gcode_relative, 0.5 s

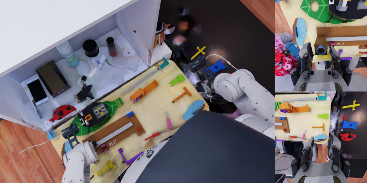R 251 -369 218, 43 0 -90, 0 -100 0, 46. L 317 191 89, 25 -1 -97, -6 -100 0, 56. Camera 131 39 1150, 25 -17 -95, -57 -82 0

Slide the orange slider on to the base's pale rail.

T1 G91 G1 X11.6 Y-7.5 Z-6.0 A3.3 B-1.3 C4.5 S44.9
T2 G91 G1 X-4.8 Y0.4 Z19.0 A0.0 B0.0 C0.1 S60.4
